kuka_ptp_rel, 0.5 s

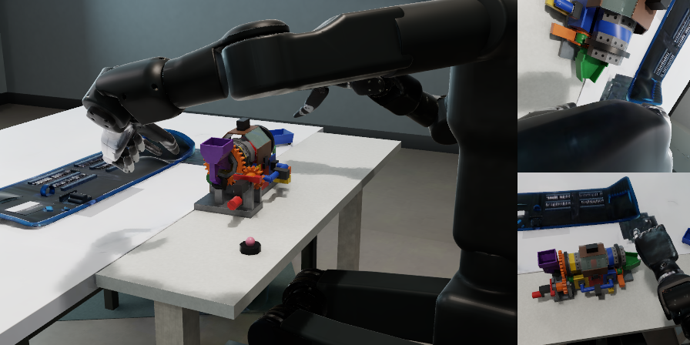R joints -34 -16 38 -20 -100 23 53, 492 -86 160, 59 9 -80, 69 46 56, 78, tips -34 72 169, -36 163 177, -33 94 115, -52 95 113, -70 99 108. L joints -64 63 -79 45 -51 -22 -49, 473 333 160, -33 -79 -52, 94 -25 -22, 42, tips 3 86 165, 5 148 178, 14 99 111, 32 102 111, 50 107 111. Camera -226 1169 466, 50 -81 -30, -85 -53 0

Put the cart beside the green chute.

R: PTP_REL {A1 -2.56, A2 6.37, A3 -30.27, A4 12.79, A5 5.91, A6 4.98, A7 7.06}
R: GRIP(83.2)
L: GRIP(39.4)
